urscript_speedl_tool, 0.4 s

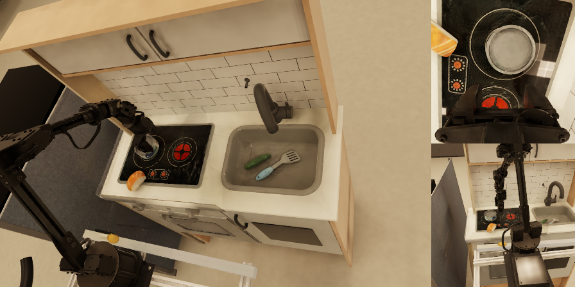R -465 629 454, -1 100 1, 6 -1 100, 51. Camera 767, -34 80 50, 92 40 0

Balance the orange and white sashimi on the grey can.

speedl(in_tool([0.120, -0.162, -0.007, 0.04, 0.00, -1.59]), a=5)
rq_move(2)
